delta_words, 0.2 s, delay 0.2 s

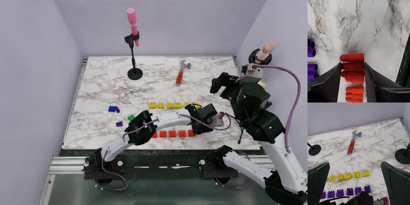R 291 544 420, 3 15 99, 98 18 -6, 87. L 260 906 351, 48 87 4, 8 0 -100, 36. Camera 947, 0 86 51, 100 0 0

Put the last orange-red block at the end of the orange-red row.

R right 0 tipaway 0 open 1 L right 26 down 7 near 4 cw 3 tipright 6 close 15
